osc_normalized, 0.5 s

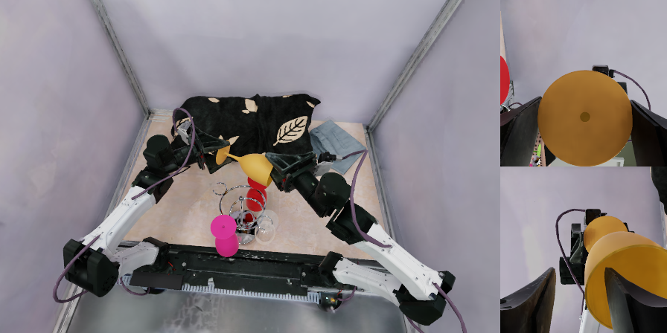R 209 -63 426, 81 59 -3, -2 -2 -100, 46. L 267 73 377, 52 -85 0, 2 1 100, 76. Camera -179 -30 1000, 54 3 -84, 8 -100 1

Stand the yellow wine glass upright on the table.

[0.012, 0.009, -0.030, -0.023, 0.017, -0.001, 0.99, -0.010, -0.002, 0.008, -0.004, -0.001, -0.008, -0.39]
